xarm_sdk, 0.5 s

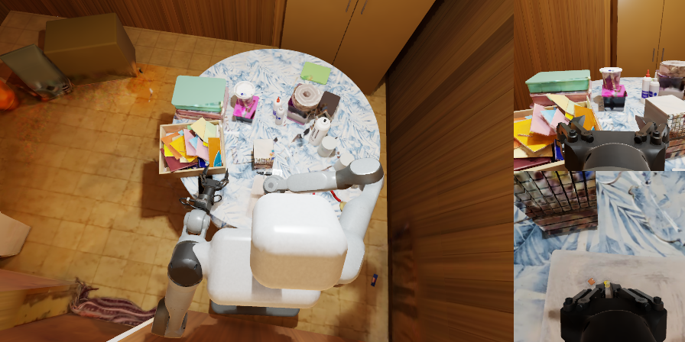R 379 -55 21, 26 -2 -96, -9 -100 0, 12. L 415 211 203, 95 -16 -25, -17 -99 0, 89. Camera -13 34 1338, 34 0 -94, 4 -100 2
right.set_servo_cartesian([378.6, -55.2, 20.5, -179.9, -15.2, -5.2])
right.set_gripper_position(110)
left.set_servo_cartesian([415.1, 211.2, 203.3, -179.3, -75.4, -10.3])
left.set_gripper_position(850)

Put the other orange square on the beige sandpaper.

right.set_servo_cartesian([378.5, -54.8, 15.4, -179.8, -15.3, -5.1])
right.set_gripper_position(252)
